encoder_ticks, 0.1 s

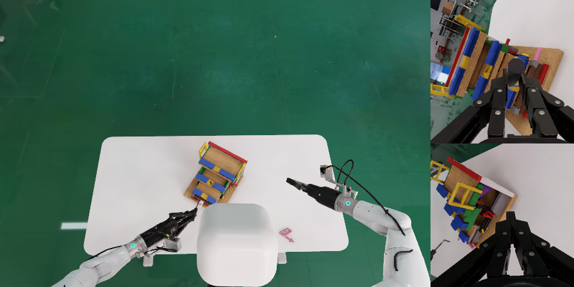R joints -88 25 103 48 -32 -60 51, 532 -298 243, 55 58 -60, 15 -77 -62, 0. L joints 139 -35 -117 -69 -10 44 120, 402 96 154, 59 -75 -29, -56 -11 -82, 15. Camera 75 8 1393, 47 1 -88, 4 -100 1
1051,2338,3218,2594,1681,1362,2623,0,3630,1651,722,1263,1932,2549,3413,15

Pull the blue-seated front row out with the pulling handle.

1051,2338,3218,2594,1681,1362,2623,0,3623,1676,745,1245,1903,2555,3324,0
